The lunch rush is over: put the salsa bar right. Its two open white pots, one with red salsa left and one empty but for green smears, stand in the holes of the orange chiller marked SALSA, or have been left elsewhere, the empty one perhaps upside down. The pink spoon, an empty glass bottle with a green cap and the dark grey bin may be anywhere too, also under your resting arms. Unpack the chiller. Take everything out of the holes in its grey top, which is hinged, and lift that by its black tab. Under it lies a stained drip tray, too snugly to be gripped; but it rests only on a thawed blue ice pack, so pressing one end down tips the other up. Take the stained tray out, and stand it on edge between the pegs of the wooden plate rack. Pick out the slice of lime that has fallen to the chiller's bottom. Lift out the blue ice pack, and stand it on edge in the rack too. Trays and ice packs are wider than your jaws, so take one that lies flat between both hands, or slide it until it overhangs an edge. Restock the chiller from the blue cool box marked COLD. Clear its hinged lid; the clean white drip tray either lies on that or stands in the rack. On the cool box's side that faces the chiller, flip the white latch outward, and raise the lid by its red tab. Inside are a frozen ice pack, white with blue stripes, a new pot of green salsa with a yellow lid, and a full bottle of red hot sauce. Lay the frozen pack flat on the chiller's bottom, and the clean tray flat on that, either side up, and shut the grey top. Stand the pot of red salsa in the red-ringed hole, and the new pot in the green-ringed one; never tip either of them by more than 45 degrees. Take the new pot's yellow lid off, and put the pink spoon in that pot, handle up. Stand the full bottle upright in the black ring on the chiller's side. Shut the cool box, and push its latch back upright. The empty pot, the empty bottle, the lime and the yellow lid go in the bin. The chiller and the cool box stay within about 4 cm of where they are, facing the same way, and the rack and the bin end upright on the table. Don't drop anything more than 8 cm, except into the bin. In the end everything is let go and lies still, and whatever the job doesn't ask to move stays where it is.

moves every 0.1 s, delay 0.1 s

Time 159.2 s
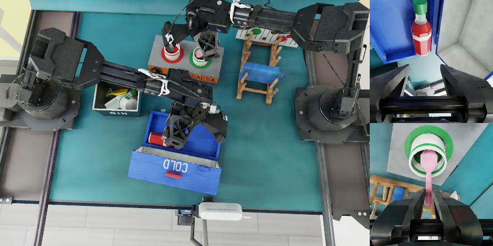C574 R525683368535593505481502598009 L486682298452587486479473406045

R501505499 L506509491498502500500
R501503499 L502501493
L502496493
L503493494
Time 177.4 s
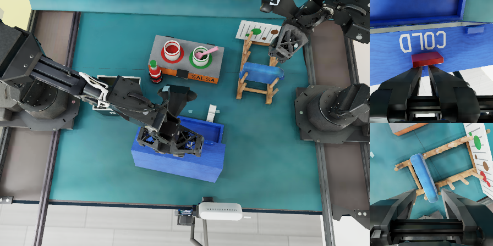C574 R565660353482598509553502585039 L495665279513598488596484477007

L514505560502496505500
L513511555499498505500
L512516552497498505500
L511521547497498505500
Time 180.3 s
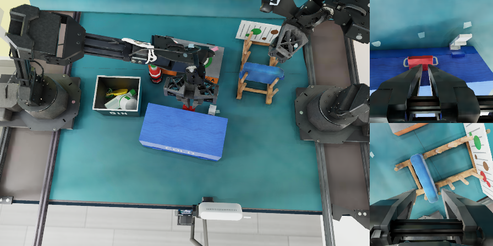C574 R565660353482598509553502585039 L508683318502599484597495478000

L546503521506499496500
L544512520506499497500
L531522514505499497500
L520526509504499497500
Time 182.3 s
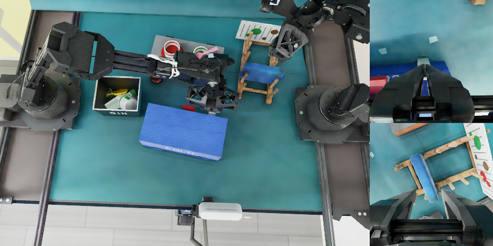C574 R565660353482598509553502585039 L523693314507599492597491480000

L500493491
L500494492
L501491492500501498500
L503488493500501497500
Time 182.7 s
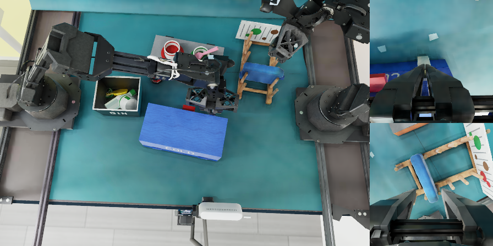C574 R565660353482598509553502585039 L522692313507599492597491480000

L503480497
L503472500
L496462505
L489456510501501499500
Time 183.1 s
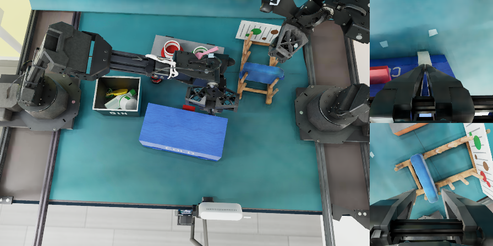C574 R565660353482598509553502585039 L522688313507599491597491479000

L472461518503506499540
L456471526505510500540
L443477532506514499529
L437479535507516497509
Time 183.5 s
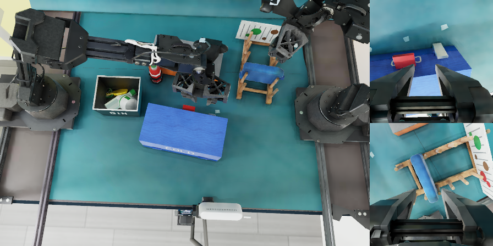C574 R565660353482598509553502585039 L508675320507600495594492467038

L433481535508517497500
L432482534508518497500
L431484534509518498500
L431485534509518498500
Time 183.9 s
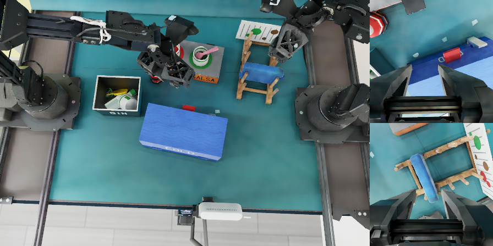C574 R565660353482598509553502585039 L486669330511599501585491448038

L431486535509517499500
L432487535509517499500
L433489534508517500500
L433490532508517501500
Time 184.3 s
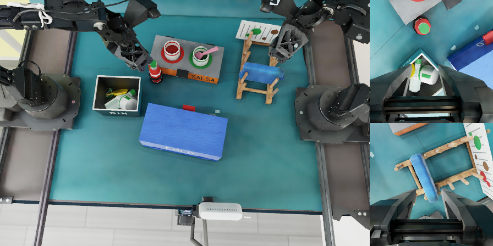C574 R565660353482598509553502585039 L461662343517598509570494429038

L442493527507516502500
L452495521505515502500
L467499514502510503500
L479502509501507503500
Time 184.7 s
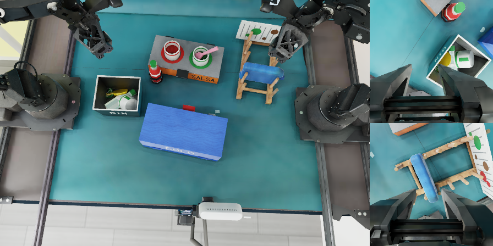C574 R565660353482598509553502585039 L441657353521596515553502415038

L491506504499504503500
L498507502499501502500
L501508502498500503500
L502507502498500503500
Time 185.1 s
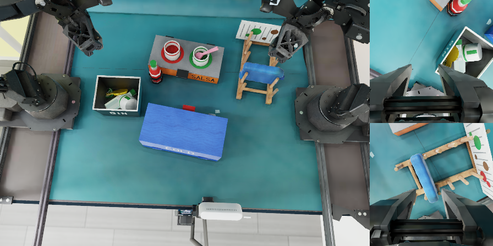C574 R565660353482598509553502585039 L436656355522596516550503413038

L502507502498500503500
L503507503
L502504502
L502501502
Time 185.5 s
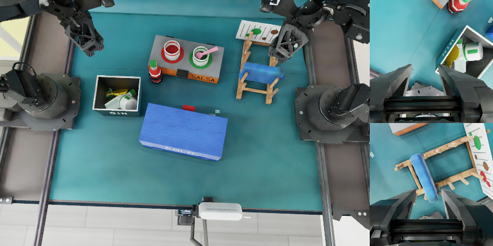C574 R565660353482598509553502585039 L437658355519597514549503413038

hold
hold
L501499501
L501498501
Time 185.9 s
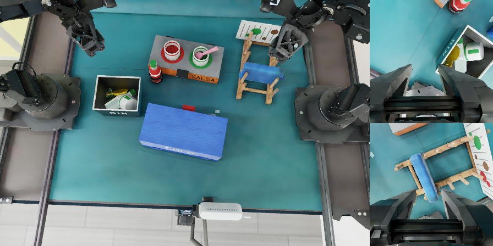C574 R565660353482598509553502585039 L437658355519597514549503413038

hold
hold
hold
hold
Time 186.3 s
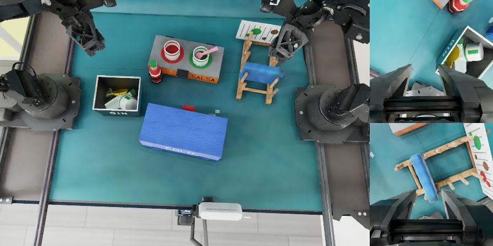C574 R565660353482598509553502585039 L437658355519597514549503413038

hold
hold
hold
hold
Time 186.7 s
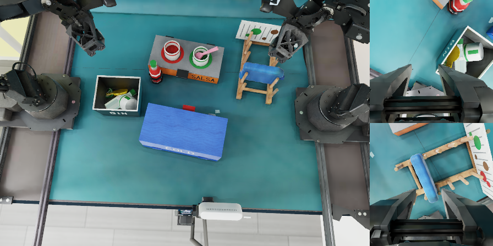C574 R565660353482598509553502585039 L437658355519597514549503413038

hold
hold
hold
hold
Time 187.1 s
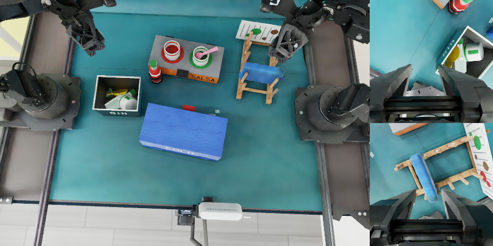C574 R565660353482598509553502585039 L437658355519597514549503413038

hold
hold
hold
hold
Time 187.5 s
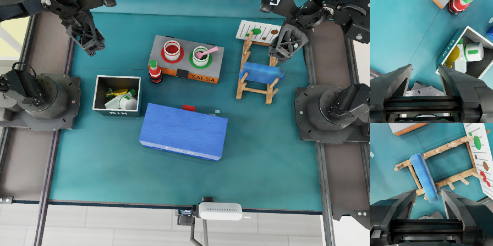C574 R565660353482598509553502585039 L437658355519597514549503413038

done
